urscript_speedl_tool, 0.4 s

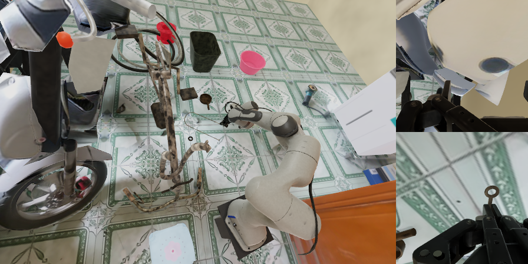R 407 1141 744, -35 93 12, -33 0 -94, 4. L -786 389 -22, -16 89 43, -94 0 -35, 87. Camera 1218, 16 86 49, 98 -19 0

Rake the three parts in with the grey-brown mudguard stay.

speedl(in_tool([-0.057, -0.058, 0.004, 0.39, -0.04, 0.94]), a=5) # right
rq_move(254) # right
speedl(in_tool([0.000, 0.000, 0.000, 0.00, 0.00, 0.00]), a=5) # left
rq_move(1) # left
